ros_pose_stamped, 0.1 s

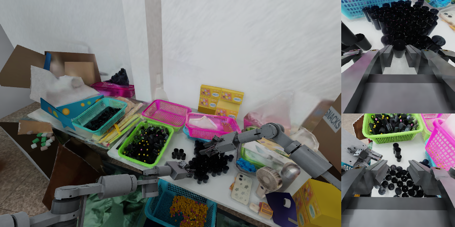R 690 -192 173, 36 59 -73, 85 -52 0, 45. L 655 -125 35, 47 -59 -65, -78 -62 0, 26. Base. Camera 101 0 872, 79 -1 -61, -1 -100 0
right_pose: {position: {x: 0.6899, y: -0.1918, z: 0.1732}, orientation: {x: -0.809, y: -0.456, z: -0.324, w: 0.179}}
right_gripper: {position: 0.0453}
left_pose: {position: {x: 0.6553, y: -0.1246, z: 0.0352}, orientation: {x: 0.818, y: -0.396, z: 0.375, w: 0.182}}
left_gripper: {position: 0.0263}
base: {forward: 0.0000, left: 0.0000, turn_left: 0.000}

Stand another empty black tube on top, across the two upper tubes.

right_pose: {position: {x: 0.6900, y: -0.1917, z: 0.1733}, orientation: {x: -0.810, y: -0.456, z: -0.324, w: 0.179}}
right_gripper: {position: 0.0471}
left_pose: {position: {x: 0.6516, y: -0.1215, z: 0.0507}, orientation: {x: 0.818, y: -0.396, z: 0.375, w: 0.182}}
left_gripper: {position: 0.0204}
